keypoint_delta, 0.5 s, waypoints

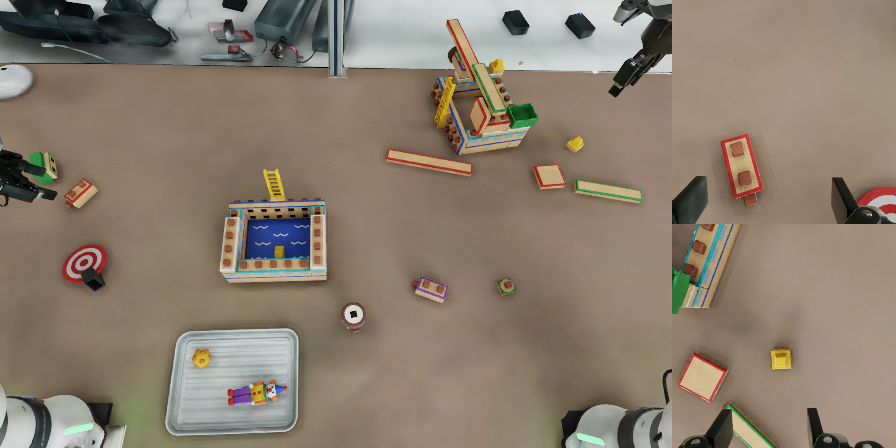R 650 683 699, 0 100 0, 81 0 58, 57. L -638 790 501, 50 84 20, 61 -17 -77, 88. Camera 904, 0 89 45, 100 -1 0

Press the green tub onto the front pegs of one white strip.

R500500500496500498504500503 L314551569513485506564448529
